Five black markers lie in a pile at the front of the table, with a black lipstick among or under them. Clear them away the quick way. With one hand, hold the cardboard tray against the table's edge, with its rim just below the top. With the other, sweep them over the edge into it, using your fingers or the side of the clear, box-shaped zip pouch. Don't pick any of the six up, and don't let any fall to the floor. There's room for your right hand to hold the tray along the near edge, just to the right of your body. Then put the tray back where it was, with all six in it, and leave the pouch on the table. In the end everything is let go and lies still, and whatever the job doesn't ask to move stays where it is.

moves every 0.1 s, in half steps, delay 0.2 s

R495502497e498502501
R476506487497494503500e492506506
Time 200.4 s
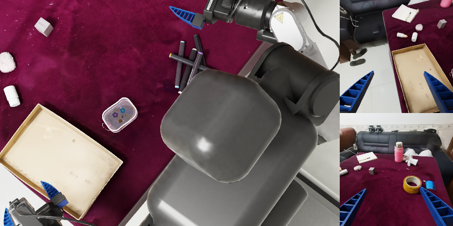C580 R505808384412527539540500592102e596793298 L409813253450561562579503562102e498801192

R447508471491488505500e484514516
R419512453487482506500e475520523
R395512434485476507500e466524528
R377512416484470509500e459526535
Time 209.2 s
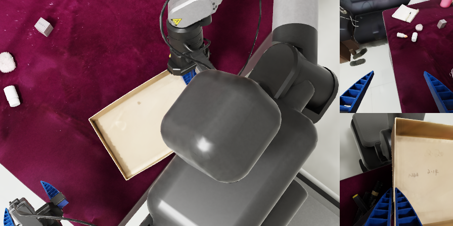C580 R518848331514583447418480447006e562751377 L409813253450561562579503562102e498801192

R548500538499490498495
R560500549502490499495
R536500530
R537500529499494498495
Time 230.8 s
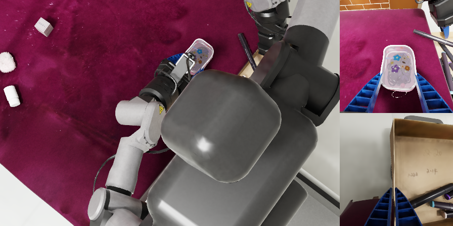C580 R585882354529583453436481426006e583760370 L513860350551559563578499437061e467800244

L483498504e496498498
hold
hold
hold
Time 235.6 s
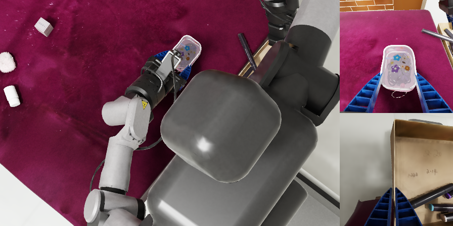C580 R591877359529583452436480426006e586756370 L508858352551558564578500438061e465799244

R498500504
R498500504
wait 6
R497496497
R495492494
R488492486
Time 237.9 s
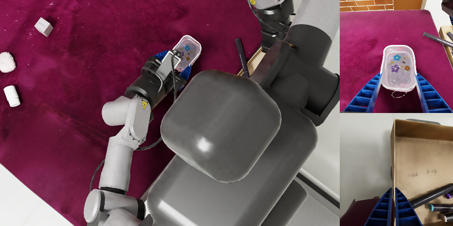C580 R586875353530583453436481426006e586753371 L508858352551558564578500438061e465799244

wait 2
R503500495
R506502492
R509506492
R508510494
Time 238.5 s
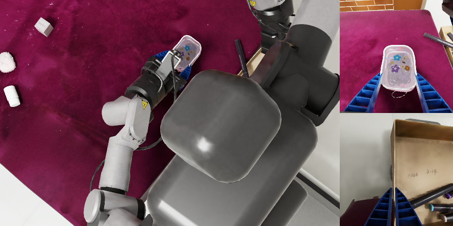C580 R586875353529583453436481426006e586754371 L508858352551558564578500438061e465799244

R503516497
R502518499
R500514500
R497510500
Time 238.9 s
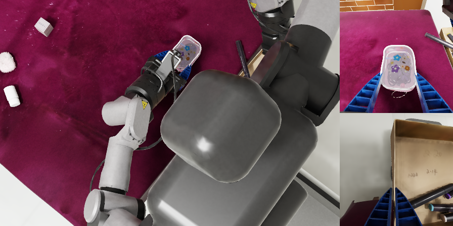C580 R587878353530583453436481425006e586755371 L508858352551558564578500438061e465799244

R496508501
R493508501
R491508502
R491506502
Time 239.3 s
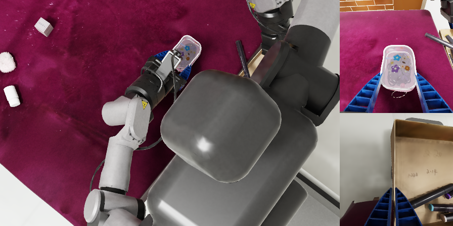C580 R587880353530583453436481425006e585758370 L508858352551558564578500438061e465799244

R493504504
R494502502
R496500498
R497500497
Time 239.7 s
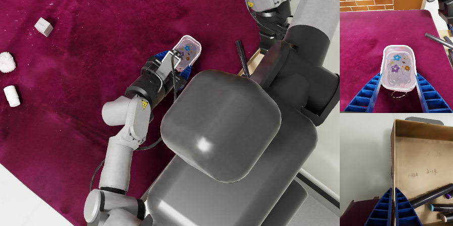C580 R586881354530583453436481425006e584759370 L508858352551558564578500438061e466799244

R497500497
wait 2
L504502499e500502497
L513508500498496501490e503500500
L528516500497494503490e504500505
L546518498498496504490e503498510
L556516498e503496513
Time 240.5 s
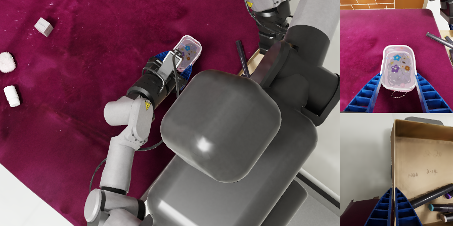C580 R585881354530583453436481426006e584759370 L510860352548559565580499440061e466799245

L563512494501500502490e504496515
L562510490e505498512
L562506487504504499490e503498510
L552502487505504496490e502498509
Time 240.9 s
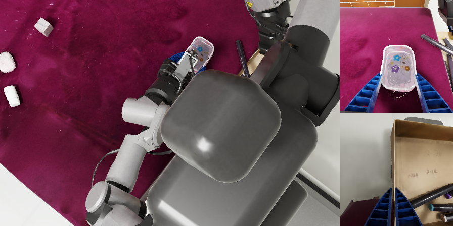C580 R585881354530583453436481426006e584759370 L521863351546560566582500442061e467798247

L532502489e501498504
L513500494e500500500
L507498499
L503498500
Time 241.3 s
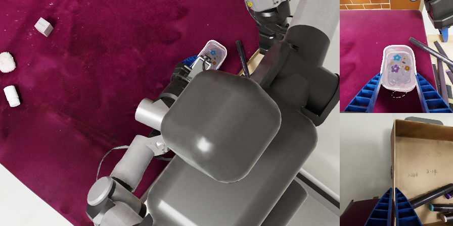C580 R585881354530583453436481426006e584759370 L528864349548558566581500441061e467798248

hold
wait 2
L511506501
L523512502
L521510500
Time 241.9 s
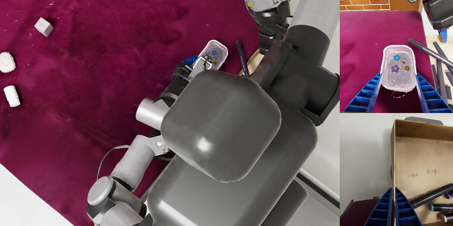C580 R585881354530583453436481426006e584759370 L528864349548558566581500441061e468798248

L520508499500502500490
L524508498
L530506496
L530504493500502500490
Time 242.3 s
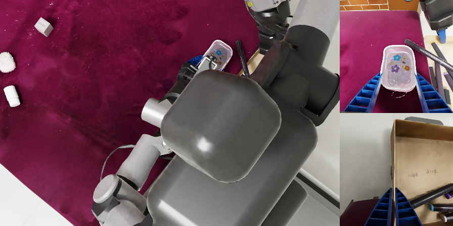C580 R585881354530583453436481426006e584759370 L533865349549557566580500440061e471799249

L526502491500504500490e508500504
L527502488e505500503
L518502493
L519502489
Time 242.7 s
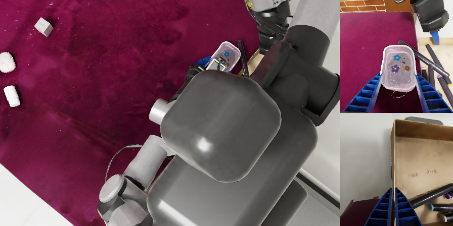C580 R585881354530583453436481426006e584759370 L539866348550557565579501439061e474800249

L521502485
L526502481
L517502486
L515502487
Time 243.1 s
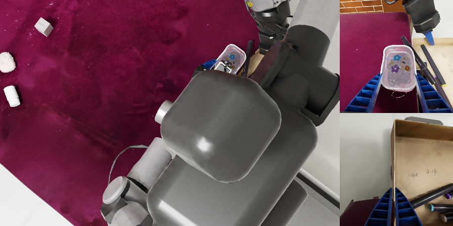C580 R585881354530583453436481426006e584759370 L543866346550557565579501438061e476802247

L515502487
L518502485
L503492495e492498499
L490482501e477492507
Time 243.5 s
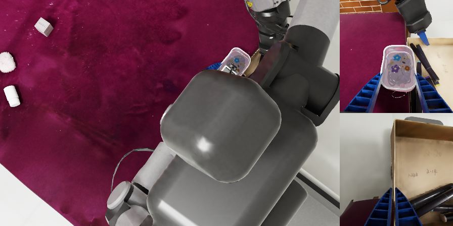C580 R585881354530583453436481426006e584759370 L546866343550557565579501438061e478803245

L481478505
L487486503
L485484504
L484480506
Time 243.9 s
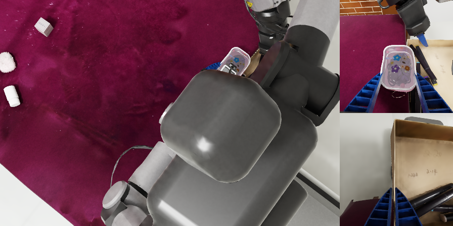C580 R585881354530583453436481426006e584759370 L544862344550557565579501438061e475802245

L481478508
L488486505
L493494501
hold
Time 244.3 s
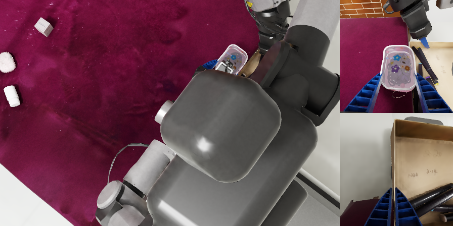C580 R585881354530583453436481426006e584759370 L541859345550557565579501438061e472801245

hold
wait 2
L494500502e494496505
L484502509e495496504
L469506513498500504490e498500501
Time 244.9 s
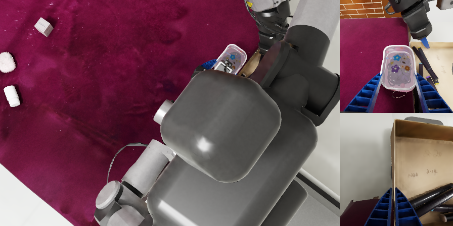C580 R585881354530583453436481426006e584759370 L540858345550557565579500439061e471801245

L451508520497496505490e502502499
L441508520495496504490e502502496
L437508519497496503490e502502496
L435506518496496501490e502502493
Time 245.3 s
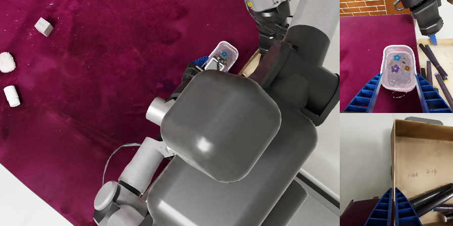C580 R585881354530583453436481426006e584759370 L532860348548560564579502439061e471801245

L434506511e502504493
L437500512e502504493
L443500506499500496490e502502493
L446498504500502494490e500502494
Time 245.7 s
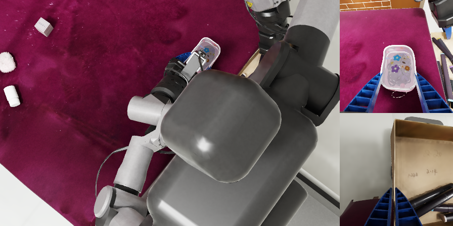C580 R585881354530583453436481426006e584759370 L519860351547561563579502439061e471801244

L453494503502500493490e500502494
L463492502503500495490e502502493
L474496501503500495490e500502494
L486498499e500502497
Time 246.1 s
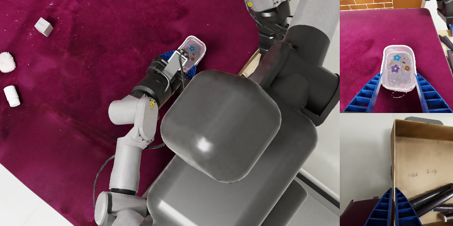C580 R585881354530583453436481426006e584759370 L509859351550559564578501438061e471802243

L496500498e502502499
hold
hold
hold
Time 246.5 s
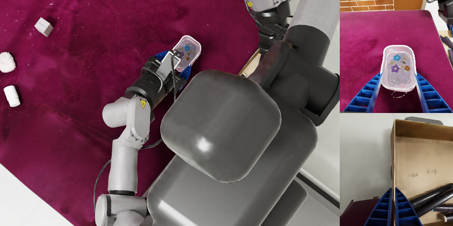C580 R585881354530583453436481426006e584759370 L507858351551557564579500438061e471802243

hold
L500512500
L500524500
L500528500
L500526500e485490510
L500526500e482488513
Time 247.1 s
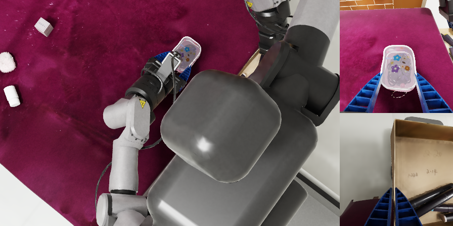C580 R585881354530583453436481426006e584759370 L508862351551557564578500438061e471802244

L497530497
L499518498498500501529
L500506500500500500529
L499504498500500500519
